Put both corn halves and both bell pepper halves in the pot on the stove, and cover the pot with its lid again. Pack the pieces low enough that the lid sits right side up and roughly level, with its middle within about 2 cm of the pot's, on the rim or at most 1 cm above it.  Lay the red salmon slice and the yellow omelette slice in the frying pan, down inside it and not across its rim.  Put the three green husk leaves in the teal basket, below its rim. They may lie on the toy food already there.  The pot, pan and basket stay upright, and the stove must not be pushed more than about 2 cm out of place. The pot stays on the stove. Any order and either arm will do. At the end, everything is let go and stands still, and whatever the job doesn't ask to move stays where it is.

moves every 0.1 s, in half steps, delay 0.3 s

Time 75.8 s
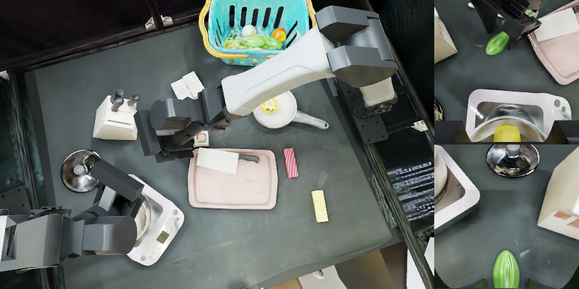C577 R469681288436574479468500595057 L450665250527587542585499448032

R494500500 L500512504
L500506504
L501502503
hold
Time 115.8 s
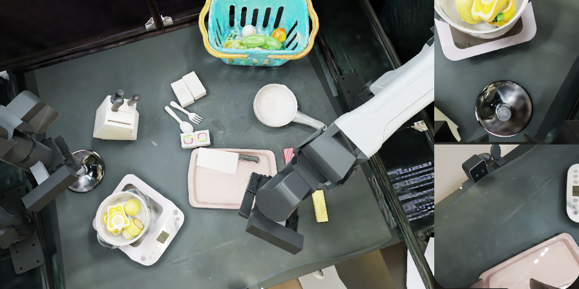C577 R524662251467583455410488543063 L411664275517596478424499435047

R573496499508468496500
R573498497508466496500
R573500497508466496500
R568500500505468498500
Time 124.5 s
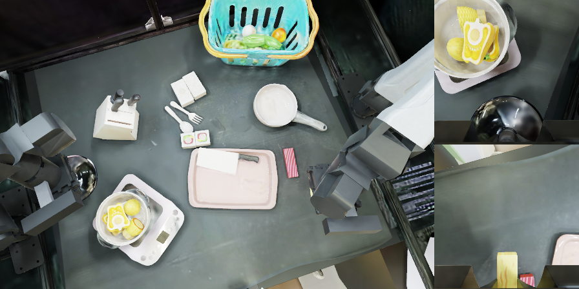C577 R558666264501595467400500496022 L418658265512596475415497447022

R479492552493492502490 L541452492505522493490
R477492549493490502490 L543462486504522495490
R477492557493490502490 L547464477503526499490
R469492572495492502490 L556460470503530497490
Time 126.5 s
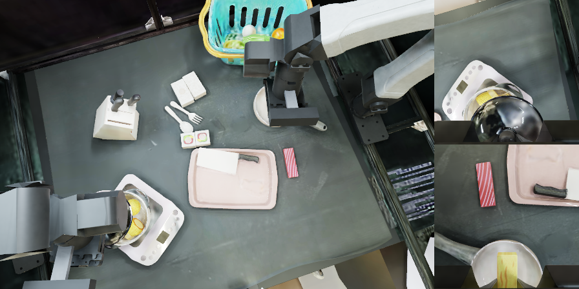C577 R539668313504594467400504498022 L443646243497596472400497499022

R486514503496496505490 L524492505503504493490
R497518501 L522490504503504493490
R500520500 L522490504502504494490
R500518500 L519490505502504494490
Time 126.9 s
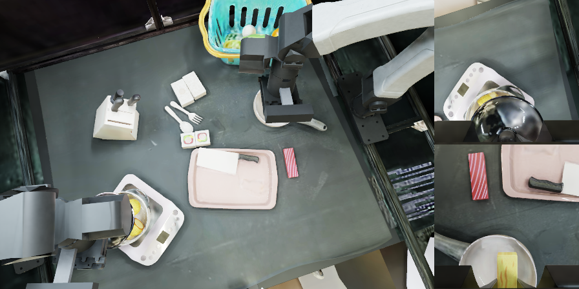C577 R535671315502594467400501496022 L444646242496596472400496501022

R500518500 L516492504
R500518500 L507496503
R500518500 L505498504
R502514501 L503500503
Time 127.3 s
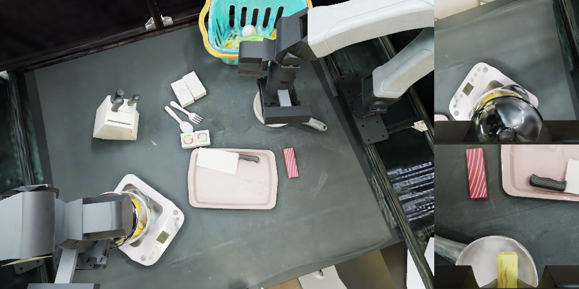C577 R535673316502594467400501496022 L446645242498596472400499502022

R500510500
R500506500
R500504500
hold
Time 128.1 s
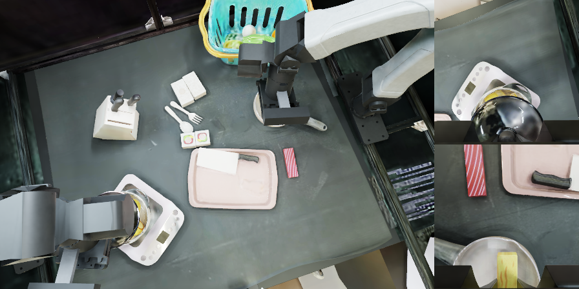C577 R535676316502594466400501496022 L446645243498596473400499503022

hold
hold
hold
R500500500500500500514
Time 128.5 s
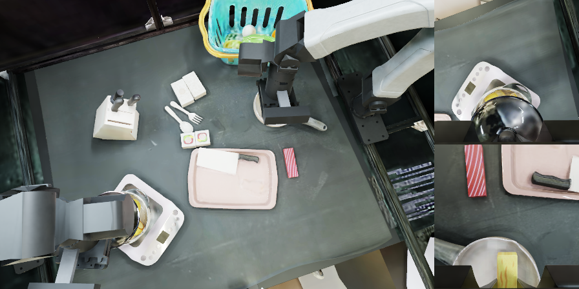C577 R535676316502594465400500495022 L446645243498596473400499503022

R500500500500500500513
R500488500502500501510 L503510499
R500476500 L504522500
R500454494 L502532501
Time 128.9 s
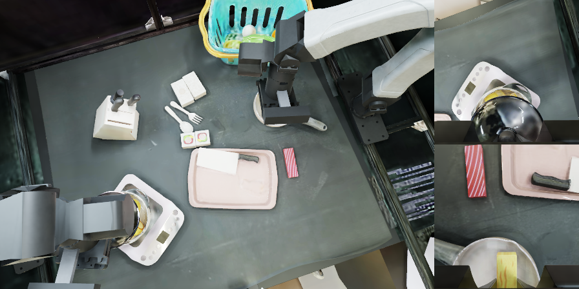C577 R535676315502594465400500495031 L446645243498596473400499503022

R496434488 L491542501500500506490
R491430462502500511500 L481546499498500510490
R491438437501498515500 L477544498498500510490
R502456437500498511500 L480536497498500510490
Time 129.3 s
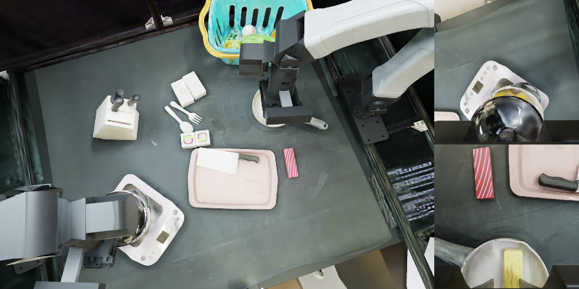C577 R538675315506593464400505495033 L450646243503596474400504503022

R514472433 L480532497498500510490
R525484428499502502500 L480530497499500508490
R535492417500500500500 L480530497499500508490
R528492442 L478526496499500508490
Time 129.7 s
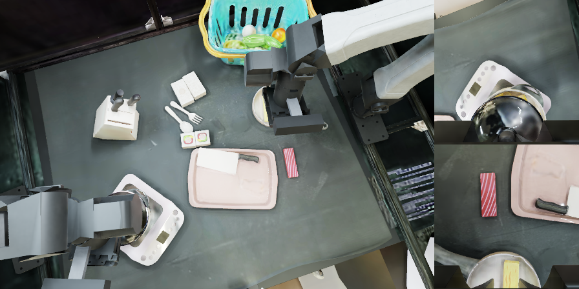C577 R538668307503594465400500491033 L450650243502596473400503503022

R526492448 L479524499499500508490
R521490450502506501500 L479524499499500508490
R523492449 L479522499499500508490
R518492464 L479522499499500508490
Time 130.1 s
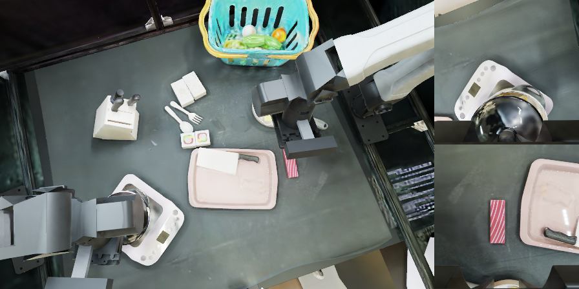C577 R542668297505593465401500487033 L450652243502596473400503503022

R514492473501506503500 L480520497499500508490
R511490476 L480520497499500508490
R510490478 L480518497499500508490
R510490480503502503500 L479518499499500508490
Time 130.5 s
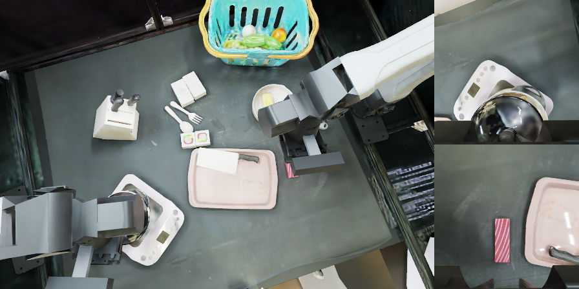C577 R545669288506593464401502487033 L450653243502596473400503503022

R509490482 L484514498500500506490
R507490488 L490508498
R504490489502502505500 L496504500
R502490488502502505500
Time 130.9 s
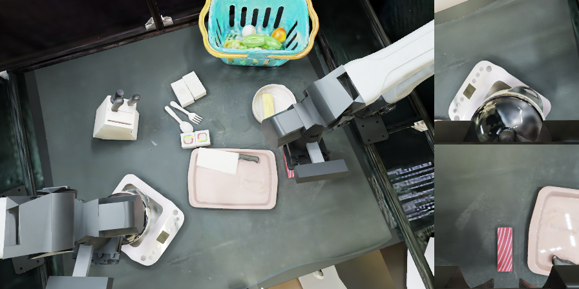C577 R547669285507593464401502487033 L448654243500596473400501503022

R505490487502502505500
R503490493504502506500
R501490496504502506500
R498490499504502506500
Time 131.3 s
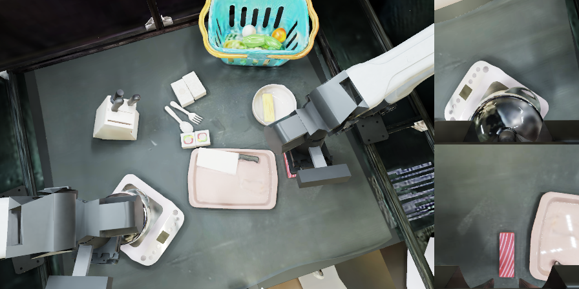C577 R548669283507593464401502486033 L447655243499596473400500503022

R498490499502502505500
R498490499502502505500
R498490499502502505500
R498490499502502505500
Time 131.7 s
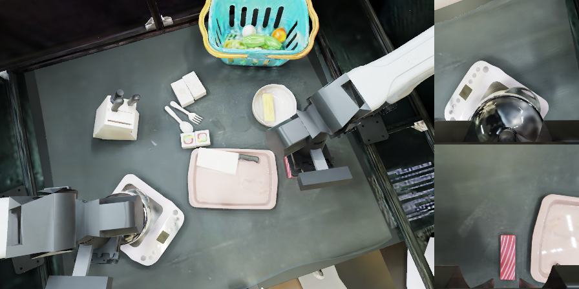C577 R548669282507593464401503486033 L447655243499596473400500503022

R497492501
R497496501
hold
hold
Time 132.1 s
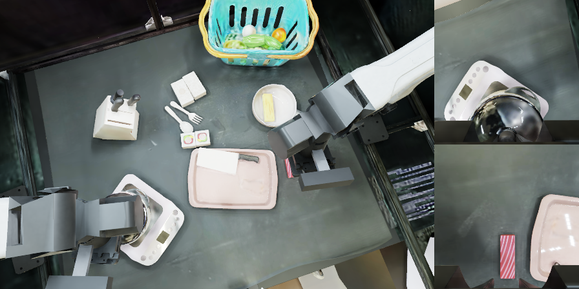C577 R548668282506594465401501487033 L447655243499596473400500503022

hold
hold
R499498497499500502512 L500500500500500500525
R499498497499500502512 L500498500500500500525
R499512491499500502505 L500486500499500497518
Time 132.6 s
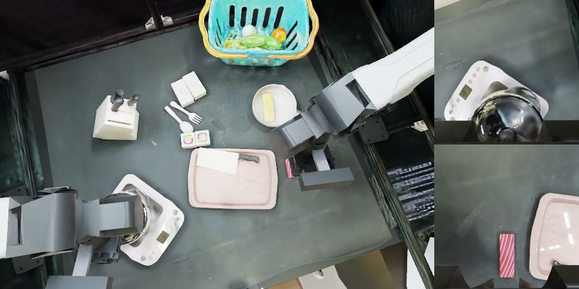C577 R548668282505594466401501488033 L447655243499596473400500503022

R501528485 L500474500500500494500
R507540488 L501452498500500489500
R517550494503502491500 L504432500499500485500
R515550499506502489500 L513414500500500477500
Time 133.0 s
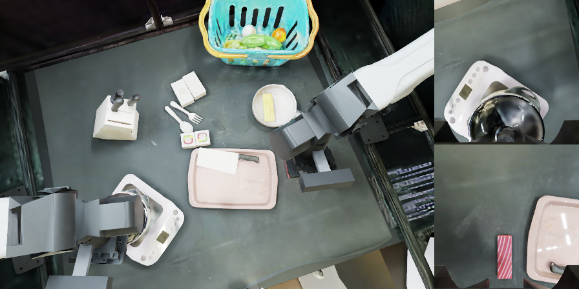C577 R547668281503594465401499487046 L447655243499596473400500503046

R516546502506502489500 L521408501502500473500
R514538503505502491500 L517418500501500475500
R513534505505502493500 L515428501499500478500
R513532505505502493500 L513438500500500483500
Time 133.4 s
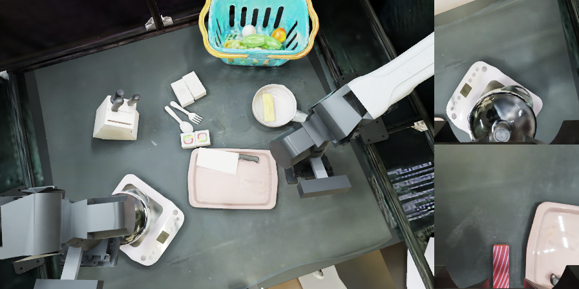C577 R547672278501593464401496487046 L446649243501596474400501503045

R515530506505500493500 L513442500500500483500
R514530507505500491500 L511448500500498483500
R512526507505500491500 L508454501499498485500
R512528507505500493500 L506454500499498487500
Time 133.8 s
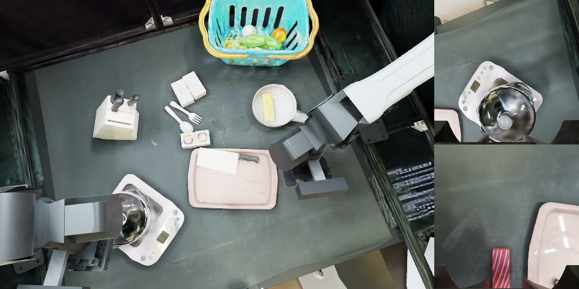C577 R547675277501593463401496488046 L446642243505596474400506503045

R511528506505500493500 L508452501499500485500
R512528507505500493500 L509452499499500485500
R514528507505500493500 L509458499499500487500
R514526507505500493500 L509464499499500487500
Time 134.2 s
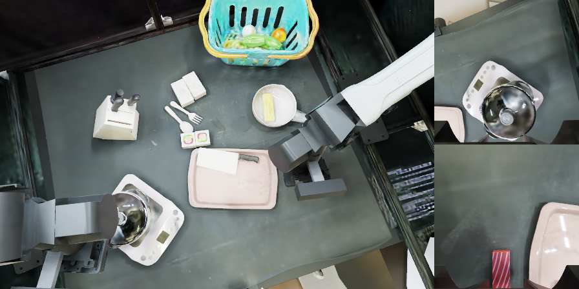C577 R547677277501593464401497488046 L447640243507596474400508503045

R514524507505500493500 L507468498498500489500
R512522509505502493500 L507468498498500489500
R512520509505500493500 L507468498498500489500
R512520509505500493500 L507472498500500489500
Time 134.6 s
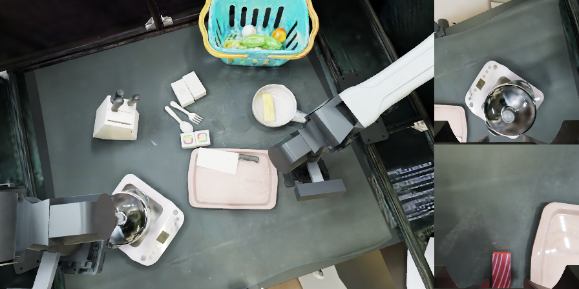C577 R547678277501593464401496487046 L447638243508596474401510503045

R512520509505500493500 L503484497498500493500
R512518509505500493500 L501494498
R510514508505500493500
R505508504
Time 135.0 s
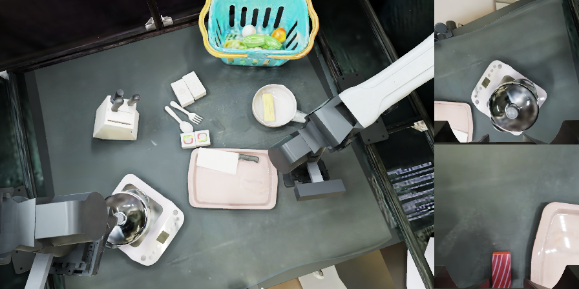C577 R547678277501593464401497488046 L448635243512596475401514503045

R502504501
hold
hold
hold
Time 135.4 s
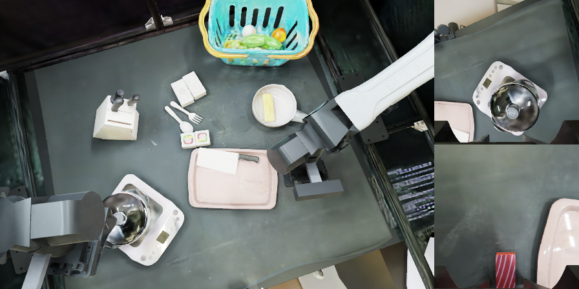C577 R548681278504594466401500488046 L448634243514596474401515503045

hold
R500498500500500500493
R500498500500500500493
R500498500500500500487
R500498500500500500487
R500498500500500500487
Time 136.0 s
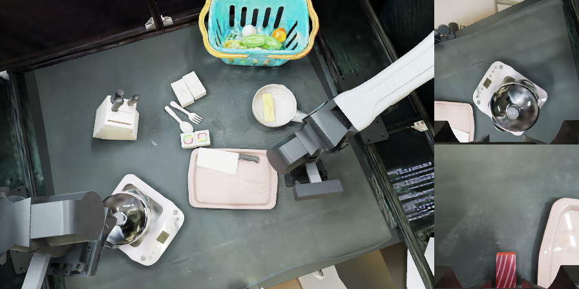C577 R548681278504594466401500488038 L448634243514595474401515503045

R500498500497500501487
R498498499497500501493
R500498500499500502487
R498486499497500501493
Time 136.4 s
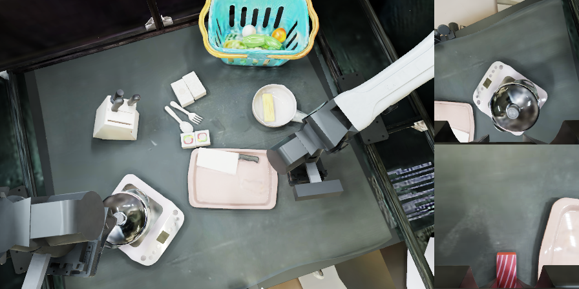C577 R548681278504594466401500488023 L448634243514595474401515503045

R498476499497500501493
R493456495497500503493
R483438489495500507490
R470416495491500512490
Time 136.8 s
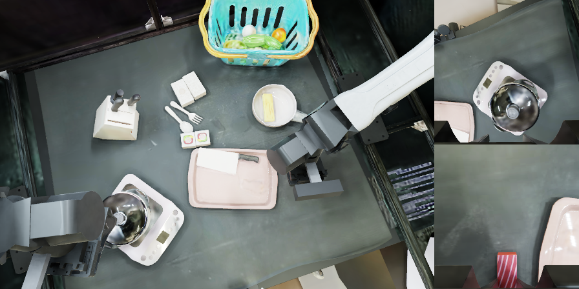C577 R549681278505594466401500488021 L448634243514595474401515503045

R462406505491502514490
R464426534491504512490
R460450556491504512490
R466468568492502510490
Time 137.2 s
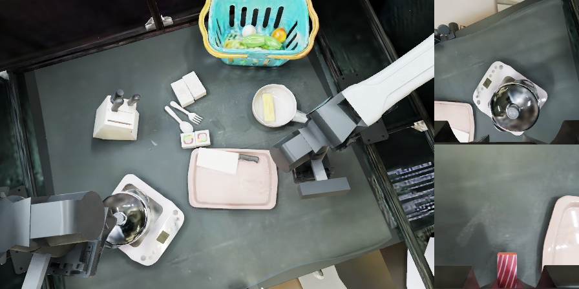C577 R551673280508595468401505488021 L448634243514595474401515503045

R468474569492500510490
R470478570491498512490
R471480572491498512490
R474482546491494512490
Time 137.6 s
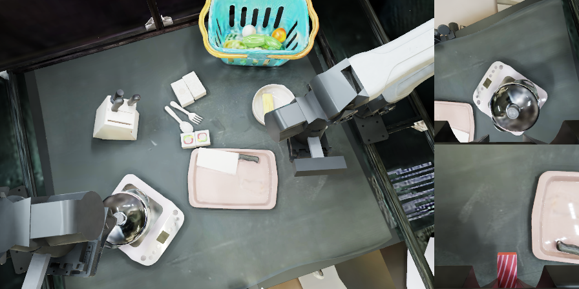C577 R548667291506595468400504495021 L448634243514595474401515503045

R474486546493492512490
R475488555494494511490
R474488559494498511490
R474498548494496511490
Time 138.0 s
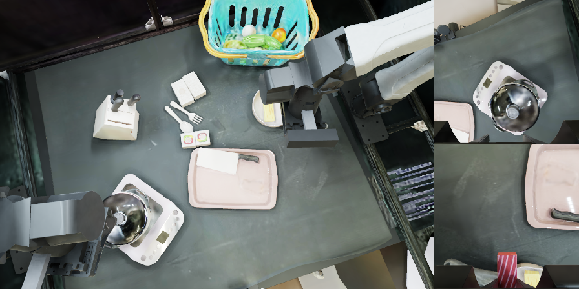C577 R546667303504594467400504499021 L448634243514595474401515503045

R473508539497494509490
R475518527495494507490
R480524518495494507490
R484528509495494507490
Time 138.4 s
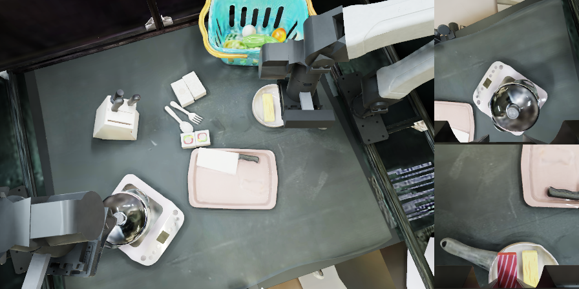C577 R546667312503594467400503501021 L448634243514595474401515503045

R494530504497496503490
R500524500
R500522500
R498520499
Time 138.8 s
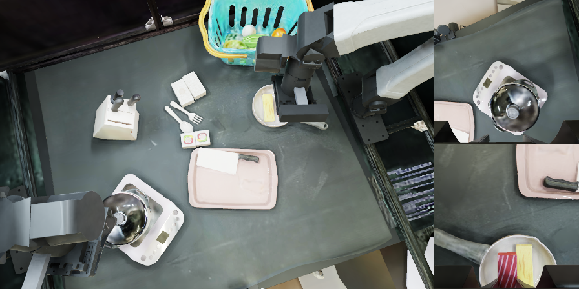C577 R543670315501594467400501499021 L448634243514595474401515503045

R498520499
R500520500
R500520500
R500520500
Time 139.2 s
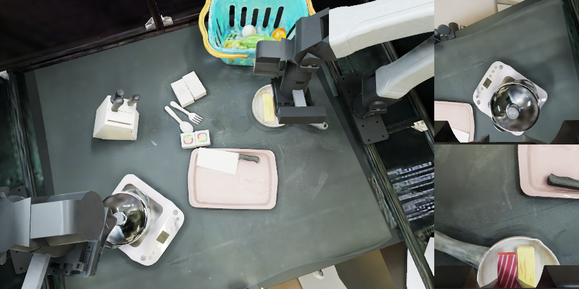C577 R543673315501594467400501499021 L448634243514595474401515503045

R500516500
R498512499
R498508499
R497506501
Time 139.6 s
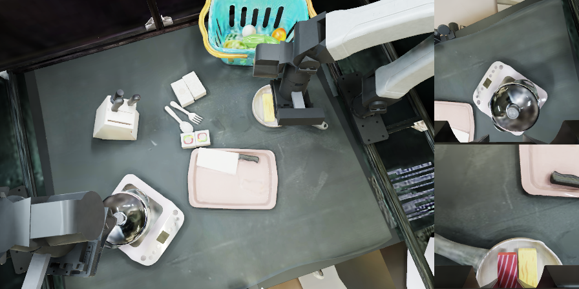C577 R543676315501594467400501499021 L448634243514595474401515503045

R498506499
R498506499
R500506500
hold
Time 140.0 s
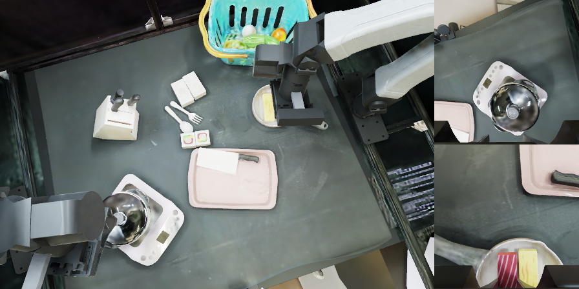C577 R543676315501594467400501498021 L448634243514595474401515503045

hold
hold
hold
hold
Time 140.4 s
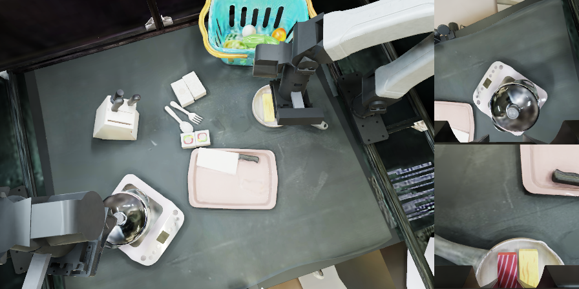C577 R543677316501594466400501498021 L448634243514595474401515503045

hold
R500500500500500500514
R500500500500500500512
R500486500500500500509
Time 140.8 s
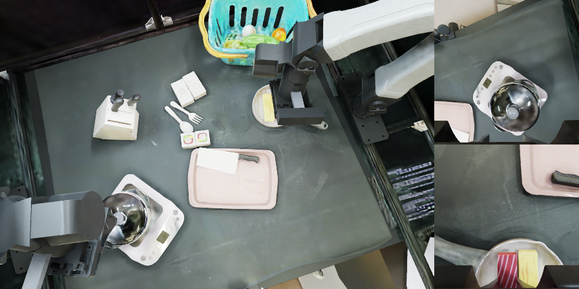C577 R543677315501594465400500498021 L448634243514595474401515503045

R500474500
R496454500
R487434501502500507500
R471412502501500513500
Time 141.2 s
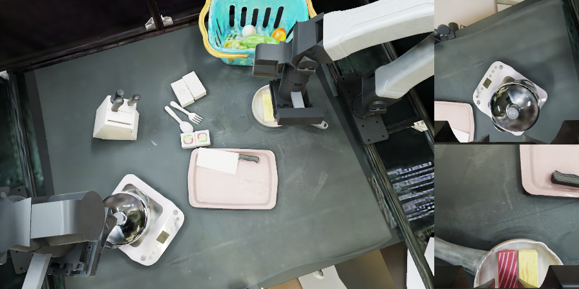C577 R544677315502594465400501498031 L448634243514595474401515503045

R471402504501500515500
R473410503501500513500
R475418504501500513500
R478434502502500511500
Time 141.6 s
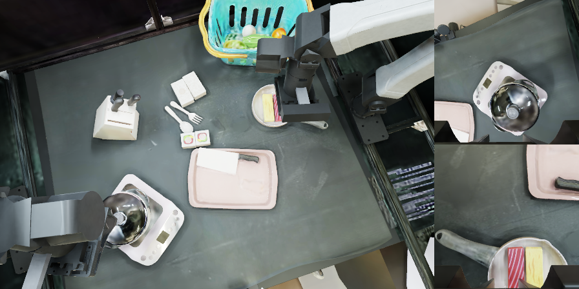C577 R546671315506593464400506498032 L448634243514595474401515503045

R480444501502500511500
R485458501502500511500
R487468501502500511500
R487472501501500509500
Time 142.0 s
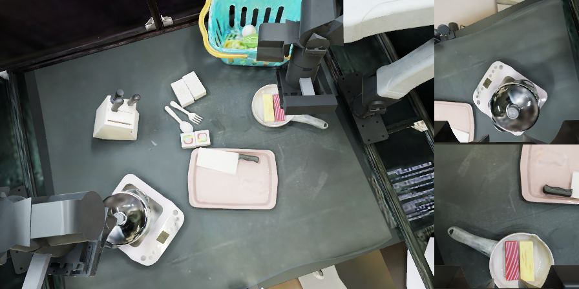C577 R545660315505593464400504498032 L448634243514595474401515503045

R487474501501500509500
R487474501501500509500
R487474501501500509500
R489478500502500507500
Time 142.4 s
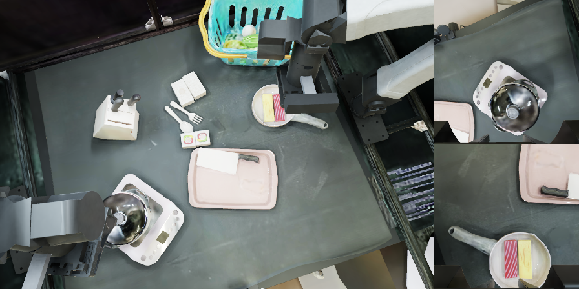C577 R544659315504593464400503498032 L448634243514595474401515503045

R494486500
R498494499
hold
hold
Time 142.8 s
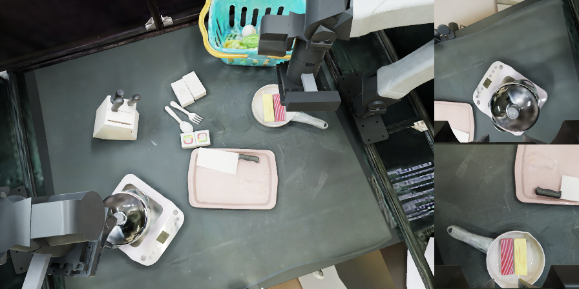C577 R543657316501594465400501498032 L448634243514595474401515503045

hold
hold
hold
hold
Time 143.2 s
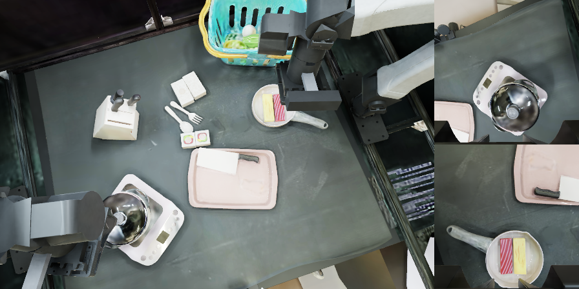C577 R543656316501594465400500498032 L448634243514595474401515503045

hold
hold
hold
hold
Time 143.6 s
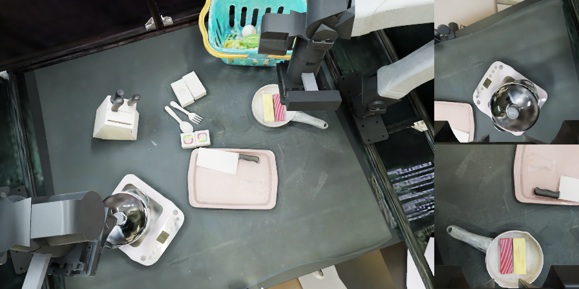C577 R543656316500594465400500498032 L448634243514595474401515503045

hold
hold
hold
hold
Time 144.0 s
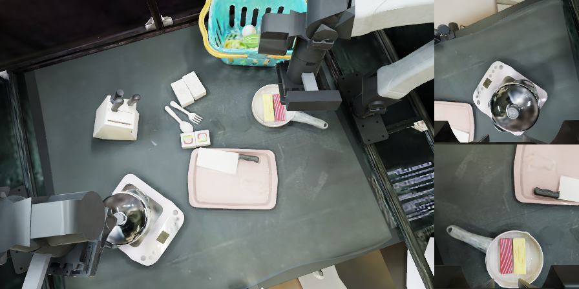C577 R543656316500594465400500498032 L448634243514595474401515503045

done
